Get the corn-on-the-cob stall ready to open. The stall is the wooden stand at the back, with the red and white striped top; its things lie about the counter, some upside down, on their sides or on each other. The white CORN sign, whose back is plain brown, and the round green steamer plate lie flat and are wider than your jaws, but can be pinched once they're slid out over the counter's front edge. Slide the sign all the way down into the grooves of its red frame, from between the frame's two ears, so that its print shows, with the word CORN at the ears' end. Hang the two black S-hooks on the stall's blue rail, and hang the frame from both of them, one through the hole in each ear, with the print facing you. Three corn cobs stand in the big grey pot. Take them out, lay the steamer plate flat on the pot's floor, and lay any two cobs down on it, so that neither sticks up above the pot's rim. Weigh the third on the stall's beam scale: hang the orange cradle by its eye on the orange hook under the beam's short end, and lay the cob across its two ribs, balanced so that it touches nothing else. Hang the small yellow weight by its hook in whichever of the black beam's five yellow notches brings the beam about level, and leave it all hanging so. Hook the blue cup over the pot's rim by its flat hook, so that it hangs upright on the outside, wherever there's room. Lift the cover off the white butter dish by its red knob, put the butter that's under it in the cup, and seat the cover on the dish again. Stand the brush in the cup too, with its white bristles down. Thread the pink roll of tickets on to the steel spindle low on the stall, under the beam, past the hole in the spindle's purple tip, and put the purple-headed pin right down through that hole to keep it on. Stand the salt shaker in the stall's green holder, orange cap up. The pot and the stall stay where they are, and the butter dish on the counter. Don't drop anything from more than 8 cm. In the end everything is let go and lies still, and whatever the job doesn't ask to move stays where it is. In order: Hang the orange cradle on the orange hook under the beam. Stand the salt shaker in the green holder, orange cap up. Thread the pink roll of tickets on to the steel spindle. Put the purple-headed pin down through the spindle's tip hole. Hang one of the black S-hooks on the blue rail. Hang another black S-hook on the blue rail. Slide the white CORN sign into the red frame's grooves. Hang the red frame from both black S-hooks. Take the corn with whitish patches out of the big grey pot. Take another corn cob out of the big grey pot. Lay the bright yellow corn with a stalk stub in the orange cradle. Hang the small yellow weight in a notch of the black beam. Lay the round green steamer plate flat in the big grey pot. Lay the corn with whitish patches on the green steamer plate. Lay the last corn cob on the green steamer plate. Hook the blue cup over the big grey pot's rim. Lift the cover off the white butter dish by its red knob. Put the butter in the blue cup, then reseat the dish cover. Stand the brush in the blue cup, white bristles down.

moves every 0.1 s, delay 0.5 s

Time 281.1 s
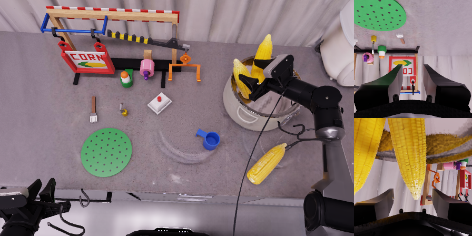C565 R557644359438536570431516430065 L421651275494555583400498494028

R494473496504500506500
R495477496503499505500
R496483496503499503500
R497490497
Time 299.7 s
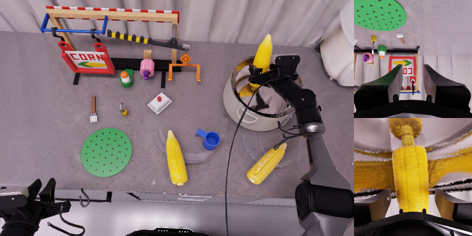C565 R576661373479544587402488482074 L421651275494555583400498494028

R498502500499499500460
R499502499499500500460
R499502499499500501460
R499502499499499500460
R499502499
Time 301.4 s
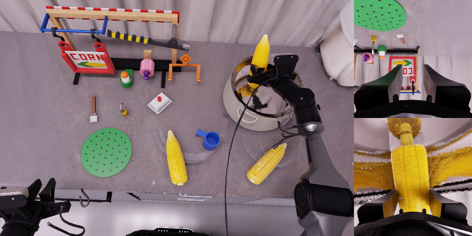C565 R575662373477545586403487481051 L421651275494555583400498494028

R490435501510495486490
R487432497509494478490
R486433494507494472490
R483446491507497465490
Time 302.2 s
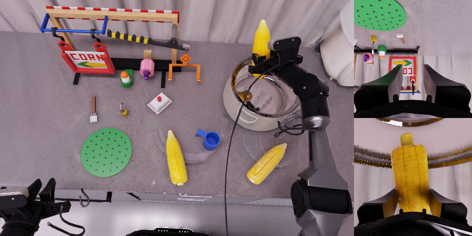C565 R571645374477548585404504472050 L421651275494555583400498494028

R443474493518487460490
R442466491521484463490
R443460489523482464490
R442460486524482465490
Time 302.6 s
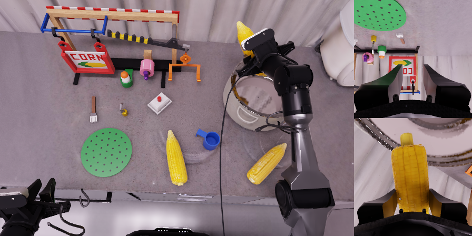C565 R561640370494558581417543463050 L421651275494555583400498494028

R440464484524481465490
R450480489521485470490
R459496494519488475490
R473512501516492483490
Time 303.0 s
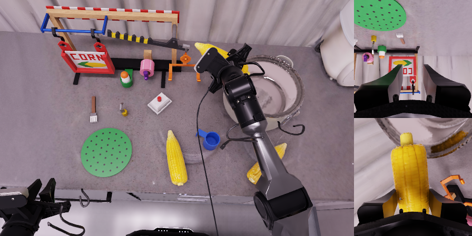C565 R537645365504555583454575452050 L421651275494555583400498494028

R482524507513494488490
R487526508509494491490
R488523506508494493490
R490510503507494494490
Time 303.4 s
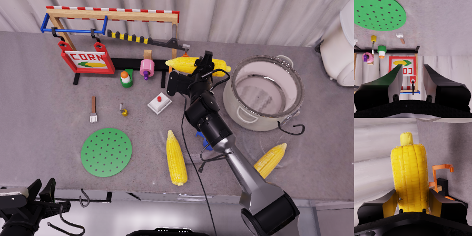C565 R518646360505543590489590457050 L421651275494555583400498494028

R493500502507495495490
R497487502508496495490
R500479503508497495490
R502476503508498495490
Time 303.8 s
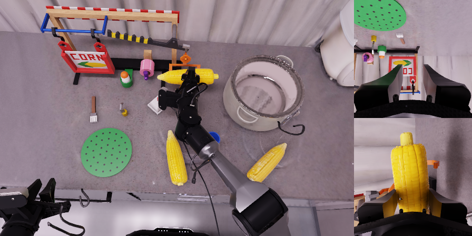C565 R514663361504540591497591460050 L421651275494555583400498494028

R503475503508499495490
R504475503507499495490
R504475503507499495490
R504477503507500495490
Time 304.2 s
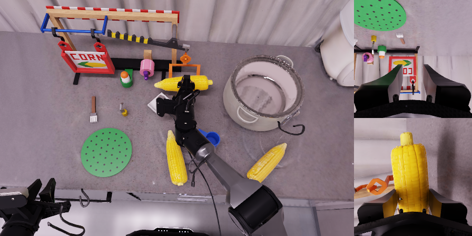C565 R511669361501540591498591460050 L421651275494555583400498494028

R504480502506500496490
R504486502504500497490
R503492501
R502497501
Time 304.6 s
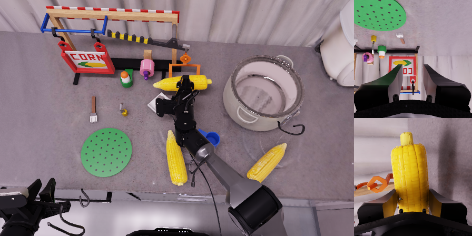C565 R510668361500539592500592461050 L421651275494555583400498494028

R502500501
hold
hold
hold
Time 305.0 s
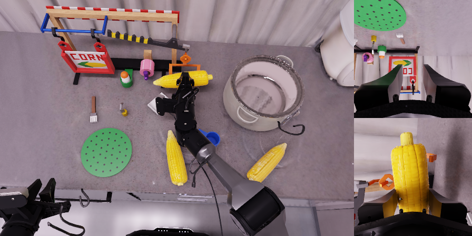C565 R510664361499535594504594465050 L421651275494555583400498494028

hold
R501503508
R501505516
R500507520
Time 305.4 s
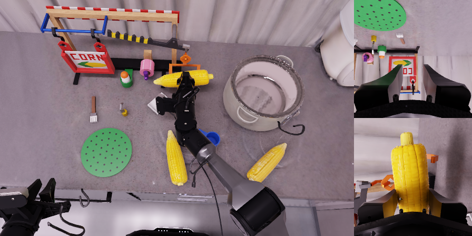C565 R511663361500534594504594466050 L421651275494555583400498494028

R500510519
R499510512
R497507505
R496504502
R496502501
R497502500
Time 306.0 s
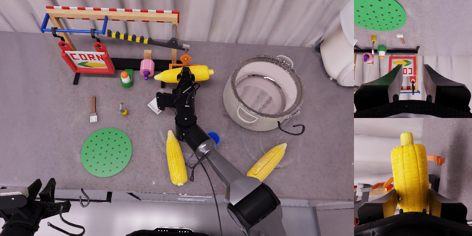C565 R512663367502533594505594467050 L421651275494555583400498494028

R497503500
R497503500
R498502500
R499502500
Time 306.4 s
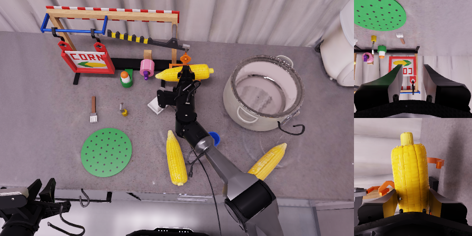C565 R512664368502534594505594466050 L421651275494555583400498494028

hold
hold
hold
R499502499499502501490
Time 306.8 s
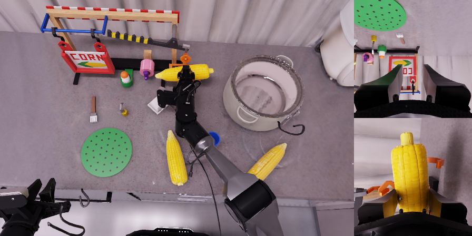C565 R512664368502534594504594466050 L421651275494555583400498494028

R499502500498503502490
R499502500497504503490
R498501499497505503490
R497499498498505502490
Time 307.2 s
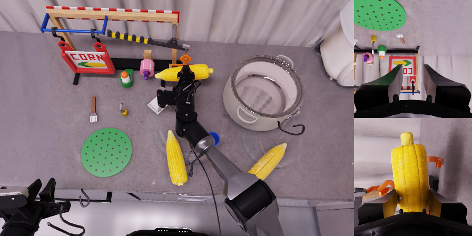C565 R511665368501534594504594466050 L421651275494555583400498494028

R495499498498504502490
R494498498
R493498498
R493497498
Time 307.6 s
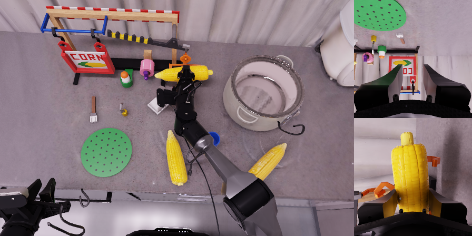C565 R512666369502537593500593463050 L421651275494555583400498494028

R493496498
R494496498
R494496498
R496496499
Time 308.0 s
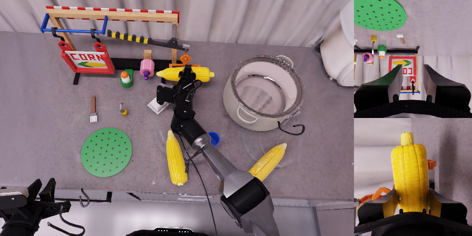C565 R513667369508539592495592461050 L421651275494555583400498494028

R497496499
R499499502
R500501505
R500503507
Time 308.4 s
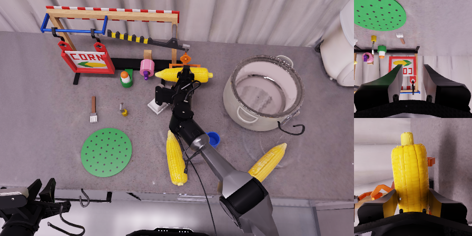C565 R511667368507540592495592461050 L421651275494555583400498494028

R501505509
R503506509
R505506510
R506505510
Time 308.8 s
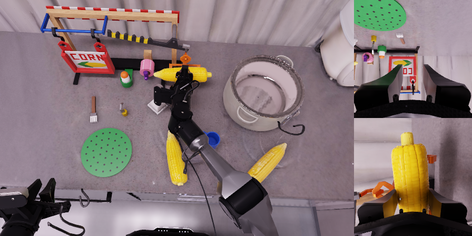C565 R510666368506539592496592461050 L421651275494555583400498494028

R505504511
R504503510
R504502509
R504501507
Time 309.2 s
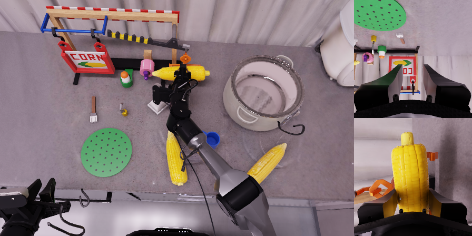C565 R509668370506539592497592461050 L421651275494555583400498494028

R504500506
R503499504
R503498503
R503500504
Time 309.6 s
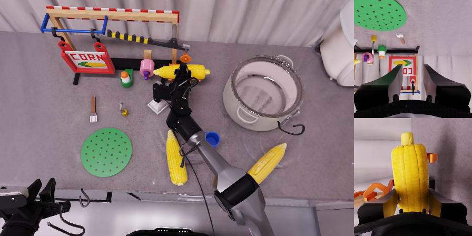C565 R509670373506539592497592461050 L421651275494555583400498494028

R503503506
R503503506
R503504506
R502504506
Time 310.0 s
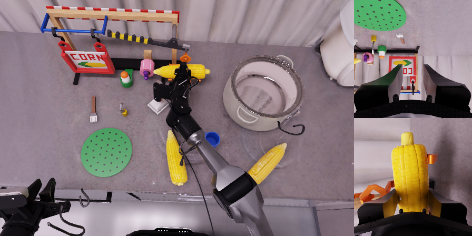C565 R510671374507539592497592461050 L421651275494555583400498494028

R501503506
R501503506
R501504505
R502502504
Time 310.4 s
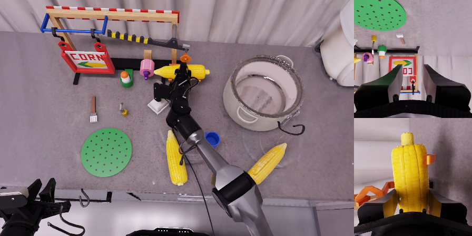C565 R510672375507540591497592460050 L421651275494555583400498494028

R501504504
R502507504
R502508504
R502508503
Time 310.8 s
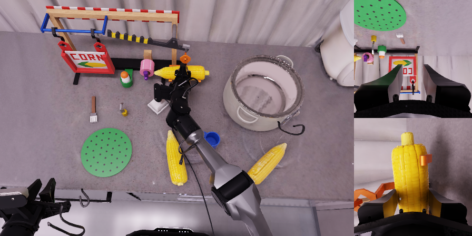C565 R510675376508540591497592460050 L421651275494555583400498494028

R502507503
R502507502
R502507502
R502507502
